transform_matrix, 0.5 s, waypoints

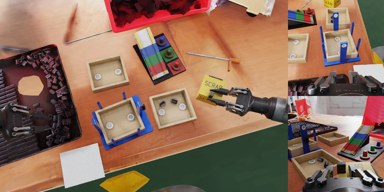R 431 -218 71, 56 78 -28, 80 -60 -4, 31. L 445 293 172, -2 -64 -77, -100 3 0, 26. Camera 210 80 837, 34 -9 -94, -27 -96 0
right matrix: 0.192 0.803 0.565 0.431 0.200 -0.595 0.778 -0.218 0.961 -0.036 -0.275 0.071; gripper: 0.031
left matrix: -0.026 -0.999 -0.022 0.445 -0.768 0.035 -0.640 0.293 0.640 0.000 -0.768 0.172; gripper: 0.026

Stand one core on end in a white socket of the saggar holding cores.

right matrix: 0.276 0.799 0.534 0.412 0.319 -0.600 0.734 -0.222 0.907 -0.032 -0.420 0.105; gripper: 0.032
left matrix: -0.026 -0.999 -0.024 0.444 -0.767 0.035 -0.640 0.293 0.641 0.002 -0.768 0.172
